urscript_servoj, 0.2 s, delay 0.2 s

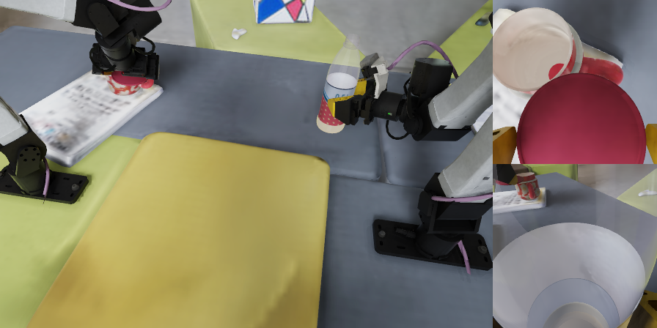R joints 10 88 17 52 -53 -13, 286 -217 117, 43 88 -19, 90 -44 -3, 66. L joints -38 82 54 -44 -33 -44, 288 288 120, 55 26 -79, 25 -96 -14, 89. Camera -353 -117 558, 66 12 -74, 18 -98 0
servoj([0.1689, 1.5308, 0.2992, 0.9071, -0.9211, -0.2263]) # right
rq_move(76) # right
servoj([-0.6677, 1.4302, 0.9492, -0.7615, -0.5780, -0.7709]) # left
rq_move(14) # left

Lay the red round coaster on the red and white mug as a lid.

servoj([0.1626, 1.5422, 0.2771, 0.9445, -0.9429, -0.2434]) # right
rq_move(91) # right
servoj([-0.6617, 1.3576, 0.9633, -0.6876, -0.5956, -0.7894]) # left
rq_move(27) # left
